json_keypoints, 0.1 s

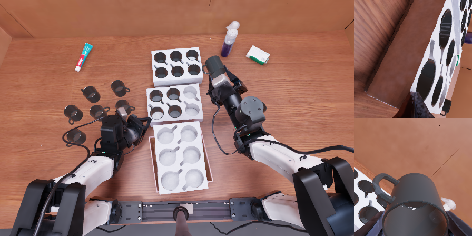R 416 -112 216, 95 31 -3, 27 -77 58, 51. L 313 131 66, 65 -54 -53, 40 -35 85, 0. Camera 64 30 795, 33 -1 -94, -2 -100 0
{"right": {"points": [302.0, -150.0, 219.9, 406.2, -85.3, 195.5, 425.5, -139.4, 236.6]}, "left": {"points": [235.1, 195.7, 130.0, 317.3, 127.1, 74.9, 309.3, 134.0, 58.0]}}

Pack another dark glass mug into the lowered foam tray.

{"right": {"points": [302.2, -150.4, 221.7, 408.1, -90.4, 201.8, 423.7, -134.3, 235.3]}, "left": {"points": [233.8, 195.9, 128.0, 314.7, 128.2, 70.1, 306.2, 135.2, 53.4]}}
